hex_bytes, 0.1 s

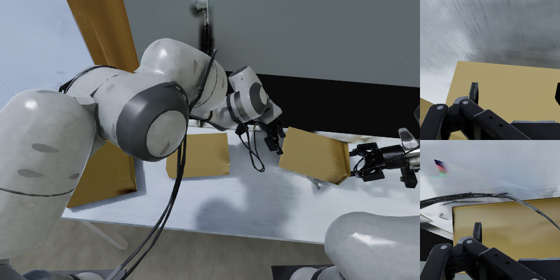R 524 653 407, -69 70 21, -35 -6 -94, 88. L 308 654 487, 59 76 -27, 35 6 94, 88. Camera 711, 3 79 61, 100 -4 0

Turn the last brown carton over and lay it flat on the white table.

8247FE81D800800800019824803828800800800000
